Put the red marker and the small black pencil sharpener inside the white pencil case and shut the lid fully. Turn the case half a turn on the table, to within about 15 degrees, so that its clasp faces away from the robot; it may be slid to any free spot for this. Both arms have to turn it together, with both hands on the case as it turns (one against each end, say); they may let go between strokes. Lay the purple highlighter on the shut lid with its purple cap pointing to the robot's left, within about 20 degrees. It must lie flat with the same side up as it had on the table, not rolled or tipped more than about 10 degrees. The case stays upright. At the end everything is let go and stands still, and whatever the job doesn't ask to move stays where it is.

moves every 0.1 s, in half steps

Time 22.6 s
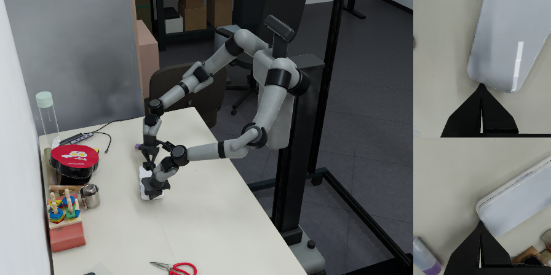C534 R439809649500597476464477410000e496733724 L442809594469594514587522544000e541730590

R567502481502508482500 L512500510501508498500
R572502485502510480500 L514500515501510496500
R579500483501514484500 L518502516504512495500
R581500483501516490500 L519502519504512495500
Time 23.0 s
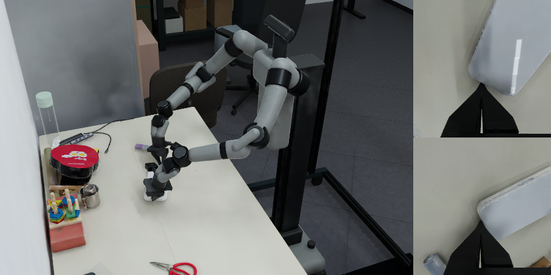C534 R451809647507597478453483413000e499736729 L444809592471595514589521541000e543729589

R590500480500516492500e529528536 L521502521504512493500
R592502480498518493500e532532531 L523504526505512491500
R594504479498520493500 L526504531505514491500
R594504481500520492500 L527506536505514489500
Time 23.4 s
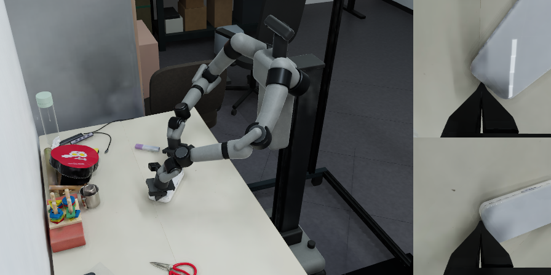C534 R467809644508597477443486419000e504740735 L447808593475595516591518538000e544728587

R589500477500520494500 L530506539505514489500
R589500477502520494500 L532506544505514489500
R583500476502520494500 L536508547505514489500
R580498473500520494500e527538487 L536508547505512489500
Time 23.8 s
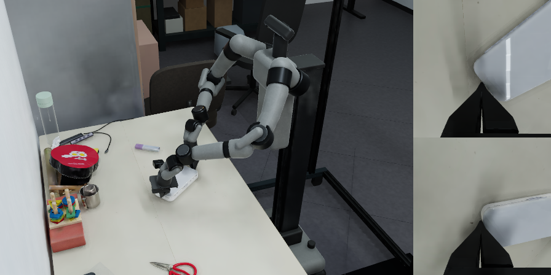C534 R487810640509597478430491429000e508745735 L452808598481596519594512532000e546727586

R574496471499520496500e526538483 L540510548506512487500
R572496472499520496500 L541510550504512487500
R562496475500518494500 L541512549504510487500
R555494477501518490500 L543512545504508489500
